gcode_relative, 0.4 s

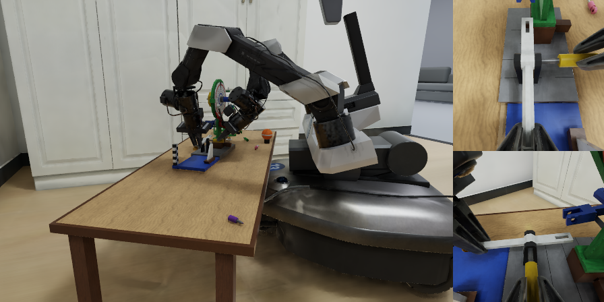R 324 30 377, 74 -8 -67, -10 -100 1, 12. L 390 93 363, -5 -36 -93, -99 10 1, 11. Camera 76 1048 600, 21 -95 -25, -98 -21 0

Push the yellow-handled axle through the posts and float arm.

T1 G91 G1 X5.1 Y-0.2 Z0.8 A0.0 B0.0 C0.0 S0.0
T2 G91 G1 X0.4 Y0.7 Z-0.1 A0.0 B0.0 C0.0 S9.7
